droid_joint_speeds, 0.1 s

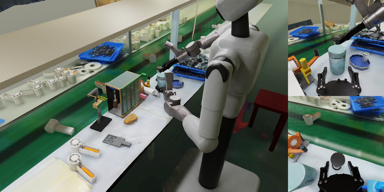R joints 74 71 -105 -110 85 11 -23, 503 -244 91, 73 26 -64, 34 -94 1, 60. L joints 4 13 39 -95 -5 1 -10, 405 -98 60, 64 -76 -14, -77 -64 0, 70. Camera -187 1022 825, 46 -69 -56, -84 -55 -1

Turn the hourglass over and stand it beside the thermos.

[-0.07, -0.25, -0.01, 0.28, 0.01, -0.09, 0.02, 0.15, 0.01, 0.00, 0.02, -0.01, 0.00, 0.04, -0.02, 0.00]
